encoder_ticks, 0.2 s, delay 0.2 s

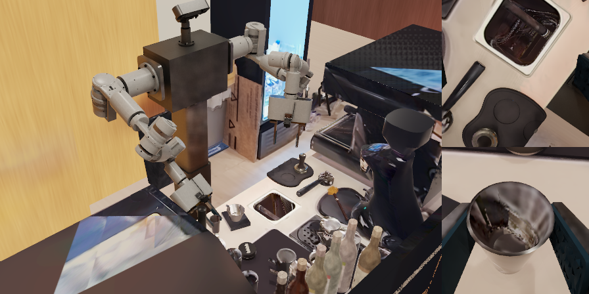R joints -16 88 -44 -108 7 88 131, 442 -239 63, 81 14 -57, 16 -99 -1, 41. L joints 4 98 -34 -72 -69 107 -17, 474 107 287, 14 -20 -97, -82 -58 0, 78. Torso joints 340. Base. Camera 1412 -1075 1282, -61 55 -56, 67 74 0
1868,3055,1548,818,2132,3045,3540,41,2093,3161,1665,1234,1267,3267,1857,78,340,0,0,2048

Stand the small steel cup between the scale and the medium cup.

1868,3063,1536,824,2131,3044,3550,56,2093,3161,1665,1234,1267,3267,1857,78,340,0,0,2048
